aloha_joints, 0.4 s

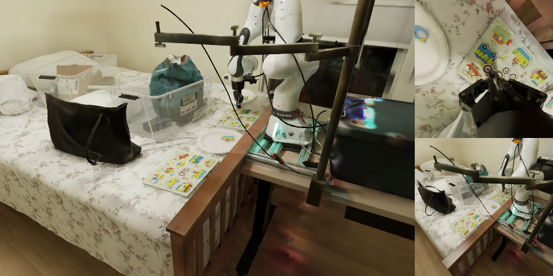R joints -43 20 2 -145 -17 161 -64, 334 -278 63, -9 -2 -100, -64 76 4, 12. Camera -228 1201 718, 41 -77 -49, -88 -47 0
[-0.743, 0.354, 0.038, -2.530, -0.300, 2.813, -1.113, 0.14]

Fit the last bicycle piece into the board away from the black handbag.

[-0.615, 0.291, -0.021, -2.721, -0.307, 2.948, -0.854, 0.00]
